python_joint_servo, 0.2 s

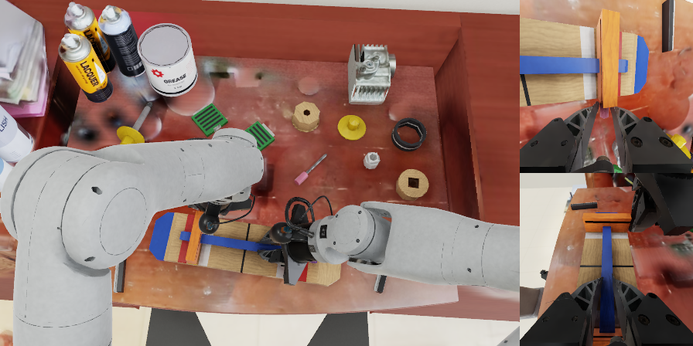R joints -157 47 126 -120 74 7 11, 321 0 44, 7 66 -75, 100 -10 0, 18. L joints 143 94 -113 -97 -13 -29 -37, 393 117 40, 1 26 -97, 10 96 26, 24. Camera 103 -12 972, 38 2 -93, 6 -100 0
right.servo_j([-2.736, 0.825, 2.194, -2.092, 1.298, 0.118, 0.194])
right.gripper.move(0.018)
left.servo_j([2.492, 1.633, -1.975, -1.688, -0.226, -0.510, -0.653])
left.gripper.move(0.024)

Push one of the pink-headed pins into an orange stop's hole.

right.gripper.move(0.000)
left.servo_j([2.450, 1.633, -1.986, -1.693, -0.247, -0.526, -0.672])
